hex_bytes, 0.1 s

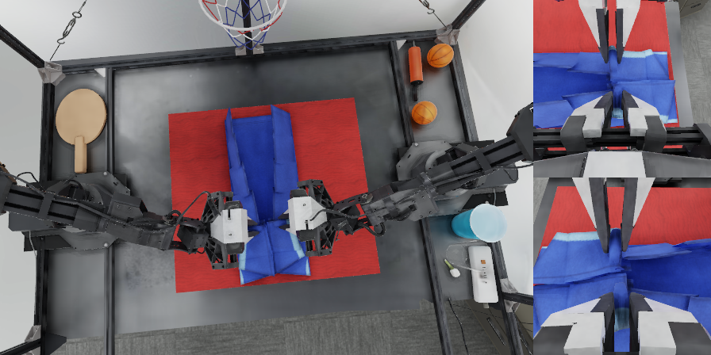R 36 755 42, -69 72 -6, -10 -1 100, 11. L -28 755 28, 68 73 7, 9 0 -100, 11. Camera 938, 0 98 18, 100 0 0

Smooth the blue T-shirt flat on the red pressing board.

798805864800800800FFF79A7FC866800800800FFF
